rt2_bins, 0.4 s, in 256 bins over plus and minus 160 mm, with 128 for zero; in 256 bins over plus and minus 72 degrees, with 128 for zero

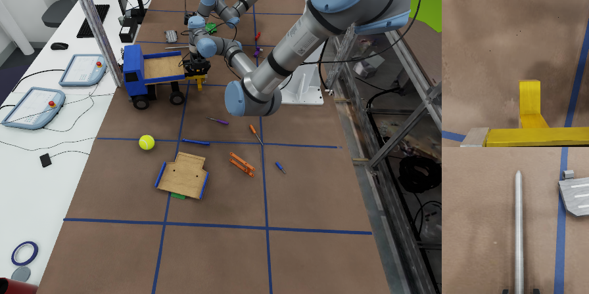R 617 -365 18, 38 5 -92, 14 -99 0, 29. L 540 20 77, 5 -2 -100, 98 21 5, 20. Camera 379 1118 998, 2 -57 -82, -100 -3 0

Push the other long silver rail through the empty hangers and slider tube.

0 127 129 128 128 128 128 171 128 128 128 128 128 128 255
